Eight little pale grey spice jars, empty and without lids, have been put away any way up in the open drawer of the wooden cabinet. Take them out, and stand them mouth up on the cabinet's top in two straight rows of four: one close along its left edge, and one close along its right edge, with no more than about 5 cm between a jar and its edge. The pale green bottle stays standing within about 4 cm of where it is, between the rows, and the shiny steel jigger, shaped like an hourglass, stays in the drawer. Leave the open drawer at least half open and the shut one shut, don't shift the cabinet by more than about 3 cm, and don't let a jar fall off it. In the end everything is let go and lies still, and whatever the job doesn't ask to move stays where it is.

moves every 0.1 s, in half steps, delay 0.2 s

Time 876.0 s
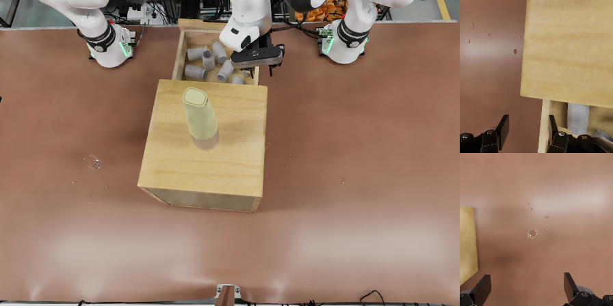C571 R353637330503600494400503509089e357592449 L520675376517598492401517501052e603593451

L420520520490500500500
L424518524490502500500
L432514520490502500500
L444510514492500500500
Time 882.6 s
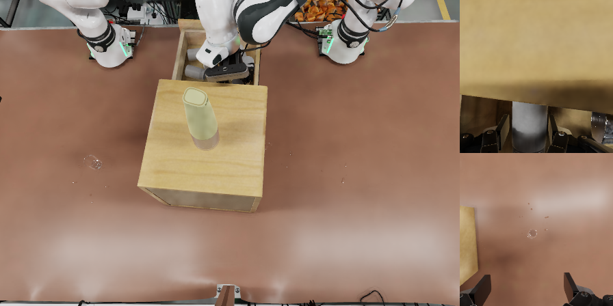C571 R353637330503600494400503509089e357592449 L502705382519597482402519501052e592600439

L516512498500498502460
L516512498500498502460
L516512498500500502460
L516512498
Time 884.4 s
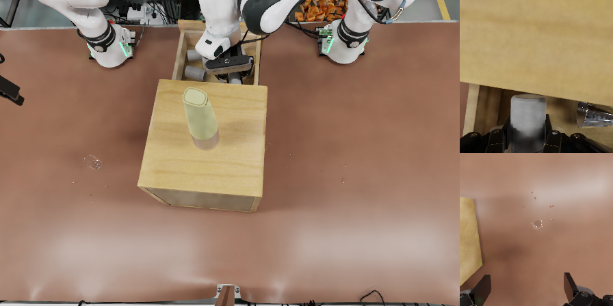C571 R361643334503600501401503512089e358592450 L500696383513598485401512495041e594598442

R564518554510508494500 L502434540526490512490
R572522556510508496500 L504430538528488514490
R578524558510510496500 L506428538530486516490
R572520554510508496500 L506434536528488516490
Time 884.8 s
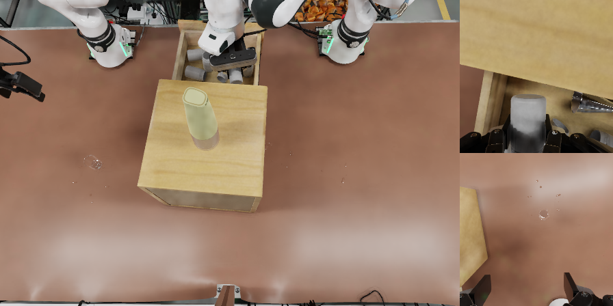C571 R371647340503600506401502515089e359592452 L500687386507600496401507487041e597597444

R576522558510508496500 L508434528530486518490
R578524560510508496500 L506434524530486520490
R568520556510508496500 L506440522528488518490
R572522558510508496500 L506440512528486520490
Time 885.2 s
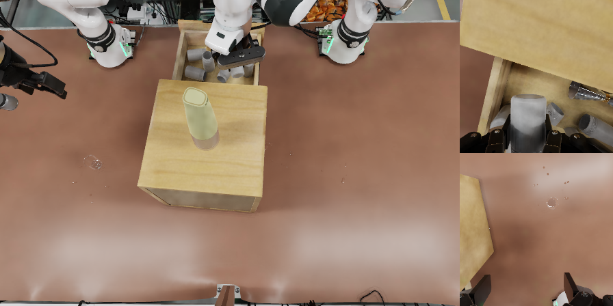C571 R381652345504599511402502518089e360591454 L500680388500600509403502477041e599596445

R574522560510508496500 L502440508530484522490
R568520554508508496500 L502446506526486522490
R572520556508508496500 L502446494526486524490
R574522558508508496500 L500446486526484526490
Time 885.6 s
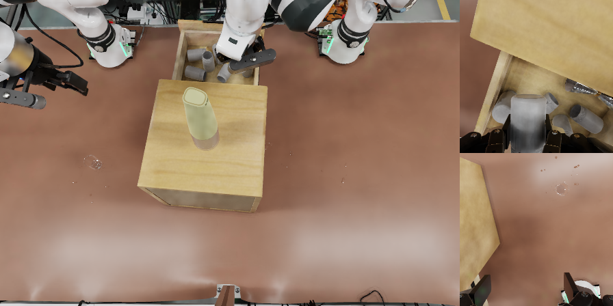C571 R390656350505599516402501520089e361591455 L501676388491598519405497468041e601595445

R568520552506508496500 L500450488524486524490
R570522552506508498494 L498450476524484524490
R574524552506508496494 L496452468526482526490
R568520548504508496494 L492454470524486526490
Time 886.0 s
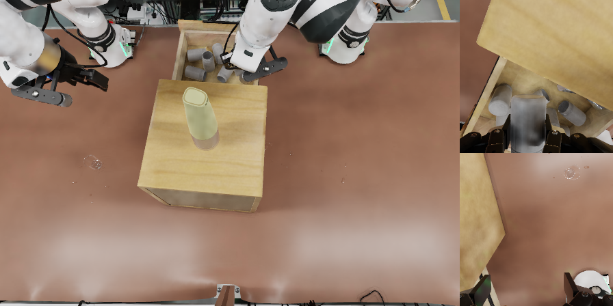C571 R402661357505598521403500523089e362591455 L501671383477593528411492456041e603595444

R570522550504508496500 L492458456524484528490
R574524550504508496500 L488462444524482530490
R566520546504508496500 L484466448522484528490
R570522548504508498493 L484468436522484528490
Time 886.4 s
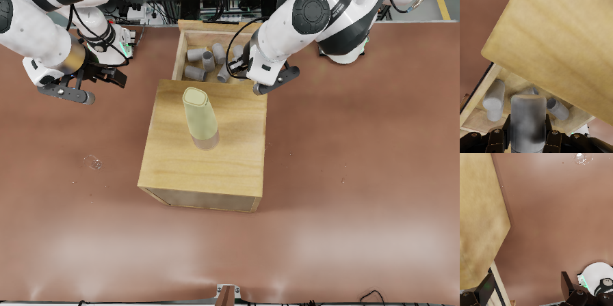C571 R412665363506597525403500525083e364591456 L503668376465587533418488444041e604595442

R574524550506508496493 L482468426522482530490
R568522546506508496494 L480468430520484530490
R570524546506508496500 L482468422520482530490
R572526544506508496500 L482468416520480532490
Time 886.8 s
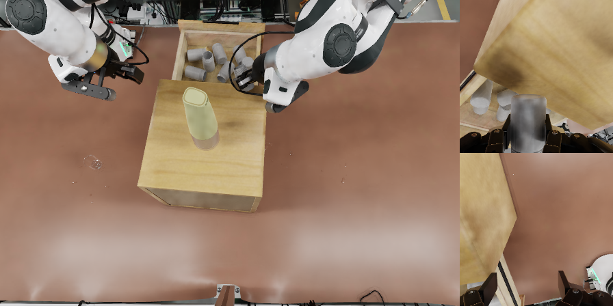C571 R422669369507596527404499527077e365592456 L503666366452580536427487433041e605597436

R570524540506508496500 L480468420518480530490
R574526540506508496494 L483470412518480530490
R576528540506506496494 L483472406516478530490
R576526538506506496494 L483470408516478530490
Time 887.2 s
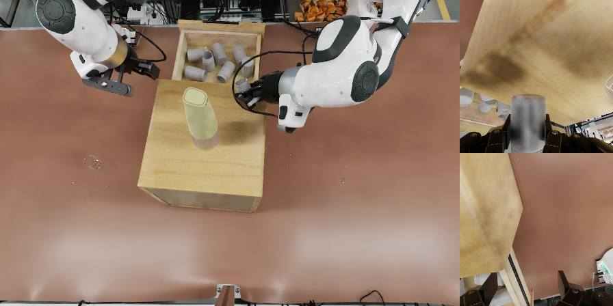C571 R431673375508595530404499528077e366592457 L504666355440571537437486424041e606600429

R576528540508506498500 L483472404516476530490
R578528540508508498500 L485472400516476532490
R576526540508508496500 L485472402516476530490
R578526540506508496494 L487472398516476530490
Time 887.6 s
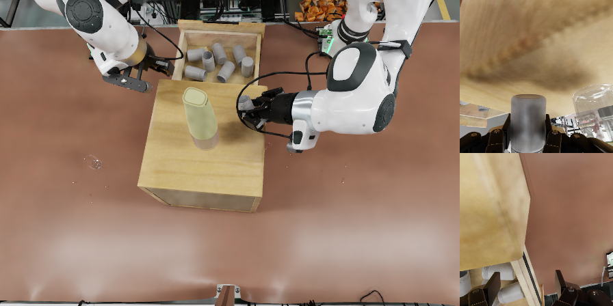C571 R441677381508595531405498530071e367592456 L505666342428561534448487415041e607604422

R578526542506506496494 L489472396518474530490
R576524540506506496494 L489470398516474530490
R576524542506506496500 L491470396518474530490
R576522542506506496500 L491470394518474532490
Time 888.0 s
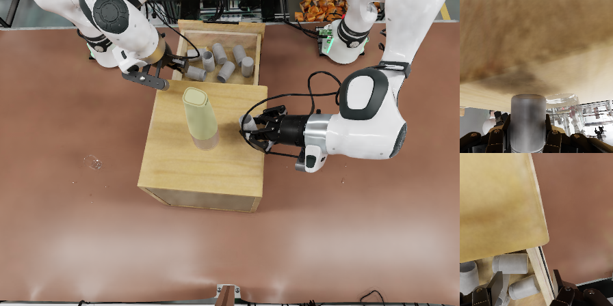C571 R450681386509594533405498531066e369592454 L505666330420551530459488409041e608608415

R570520540506506496500 L493470400516476530490
R568518540506506496500 L495470400514476530490
R564516538506506496500 L495468406514478528490
R558512534506506496500 L494464418512480526490
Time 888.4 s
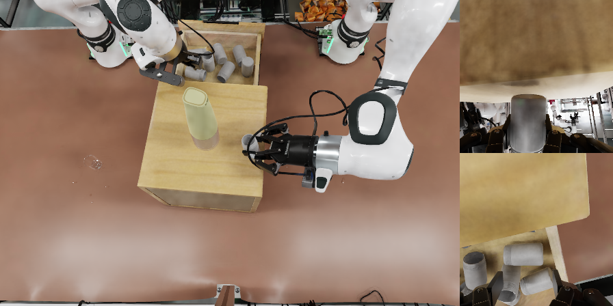C571 R461685393510593534405498532065e371593452 L506667315410539522474493404041e609615407

R554510532504506496500 L492462428510482526490
R548508528504504496500 L492460436508484524490
R544506524504504498500 L492458446506486522490
R536502520504504498500 L492458456504488518490
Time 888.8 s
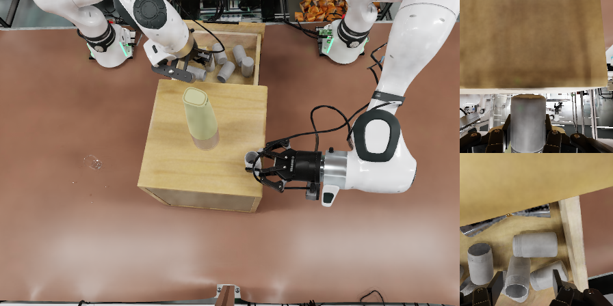C571 R467687397511593535406499533065e372593451 L507668305406531516483497402041e610620403

R532500516504504498500 L492458462504490518490
R530498514504504496500 L492458466504490516490
R532498514504504496500 L492458468502492516490
R532498516504504496500 L492460470502492516490
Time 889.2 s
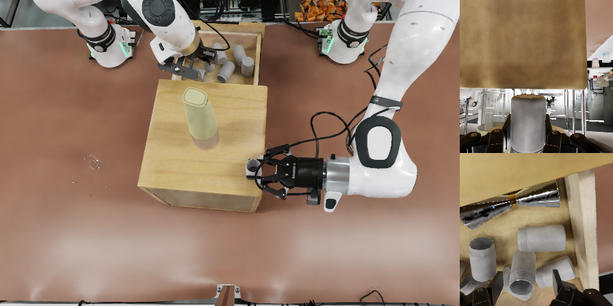C571 R471689400511593535406498533065e373594450 L508667300404526511488500401041e610623401

R530496516504504498500 L492458472502492516490
R530496516504504498500 L492458474502492516490
R526494512504504498500 L492458478500494514490
R522494508504504496500 L492460482500496514490
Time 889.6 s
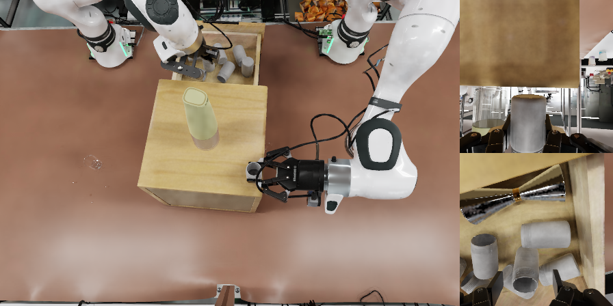C571 R473689402511593535406499533065e373594450 L508667298403523509490501400041e611623400

R520494506504504496500 L492460484500496512490
R518494504504504496500 L492462484500496512490
R518494504 L492462484500496512490
R518494504 L492462484500496512490
